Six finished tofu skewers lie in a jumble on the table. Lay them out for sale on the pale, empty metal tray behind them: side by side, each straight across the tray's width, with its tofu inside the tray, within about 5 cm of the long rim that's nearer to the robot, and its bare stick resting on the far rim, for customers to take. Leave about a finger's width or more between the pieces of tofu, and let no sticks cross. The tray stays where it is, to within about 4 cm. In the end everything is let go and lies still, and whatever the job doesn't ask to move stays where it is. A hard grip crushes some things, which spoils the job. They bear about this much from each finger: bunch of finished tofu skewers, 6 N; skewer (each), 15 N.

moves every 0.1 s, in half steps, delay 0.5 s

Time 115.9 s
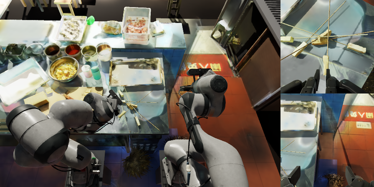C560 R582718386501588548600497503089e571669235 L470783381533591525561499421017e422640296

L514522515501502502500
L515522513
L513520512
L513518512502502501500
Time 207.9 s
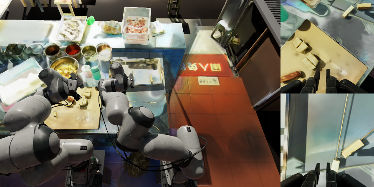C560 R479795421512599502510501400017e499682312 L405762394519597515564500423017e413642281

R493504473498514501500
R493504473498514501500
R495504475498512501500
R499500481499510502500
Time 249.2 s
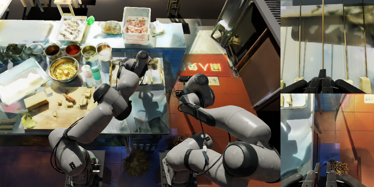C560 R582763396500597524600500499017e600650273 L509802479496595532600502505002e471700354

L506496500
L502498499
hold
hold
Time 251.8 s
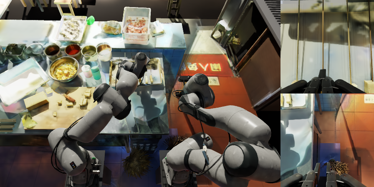C560 R582763396500597524600500499017e600650273 L508807480498595531600501506002e470702356

L508508517501500498515
L508508515501500498512
L507506511
L507504504
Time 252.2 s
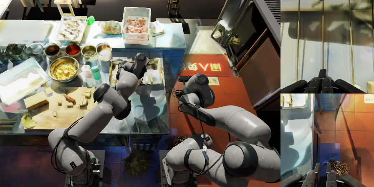C560 R582763396500597524600500499017e600650273 L507808480497595531600501506002e470703356

L506500500
L504498495
L502498494
L498498493
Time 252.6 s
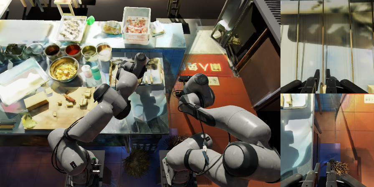C560 R582763396500597524600500499017e600650273 L507809483498595532600500505017e470705357

L498498493
L497498495
L497474495
L497450497
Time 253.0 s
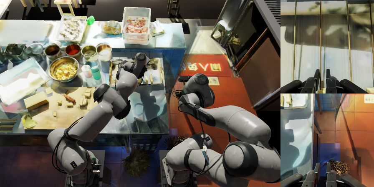C560 R582763396500597524600500499017e600650273 L508809483499594533600500505017e469706358

L497412491
L494380484
L490360464
L485354439498500506500
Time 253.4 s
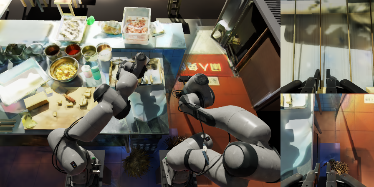C560 R582763396500597524600500499017e600650273 L508810483499595532600500505017e469706358

L484370414498500508500
L481388396496500507500
L478416398496500507500
L473436407496498507500
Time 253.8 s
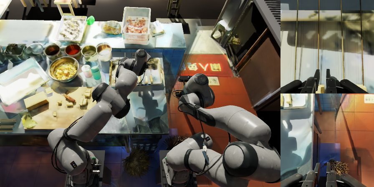C560 R582763396500597524600500499017e600650273 L510799484501595532600497506017e469701356

L469462430496498505500
L467482450498498506500
L468494466498498506500
L469500476500498506500
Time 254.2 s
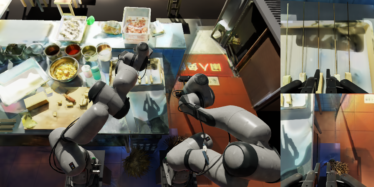C560 R582763396500597524600500499017e600650273 L513779478501594533600497505017e469687349

L475498480500498506500
L478496483502500507500
L484494485
L487496488
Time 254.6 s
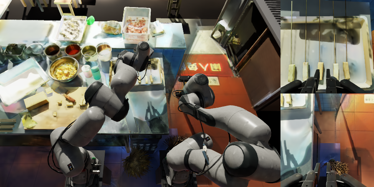C560 R582763396500597524600500499017e600650273 L512773470501595531600498505017e468678343

L492500493
L494504500
L498504506
L500504506
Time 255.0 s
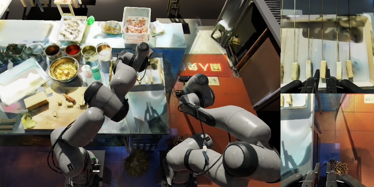C560 R582763396500597524600500499017e600650273 L510773469499595531600500505017e468677342

L503502505
L505500506
L505500506
L503502505
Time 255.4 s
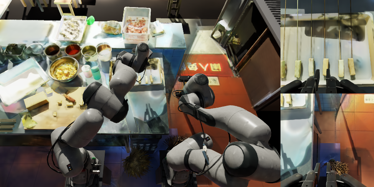C560 R582763396500597524600500499017e600650273 L509773467498595531600501505017e468675340

L503502503
L503502503
L503502503
L503502503
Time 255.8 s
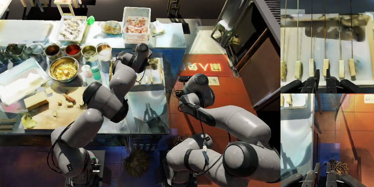C560 R582763396500597524600500499017e600650273 L509773467498595532600501505017e468675340

L503502503
L503502503
L503502503
L503502503
L503502505
L503502505
L501502504
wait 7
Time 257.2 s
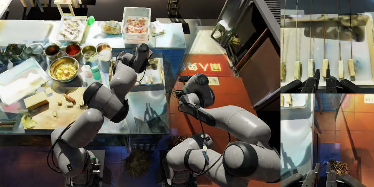C560 R582763396500597524600500500017e600650273 L509773467498595532600501505017e468675341

hold
hold
hold
hold
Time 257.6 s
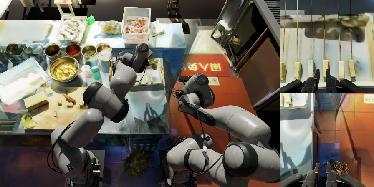C560 R582763396500597524600500500017e600650273 L509773468498595532600501505017e468675341

hold
hold
hold
hold
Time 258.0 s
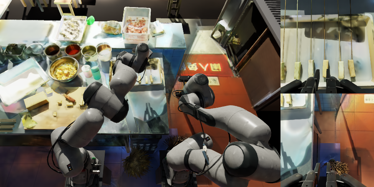C560 R582763396500597524600500500017e600650273 L509773468498595532600501505017e468675341

hold
hold
hold
hold
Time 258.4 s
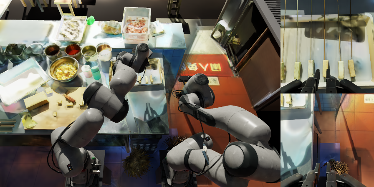C560 R582763396500597524600500500017e600650273 L509773468498595532600501505017e468675341

done
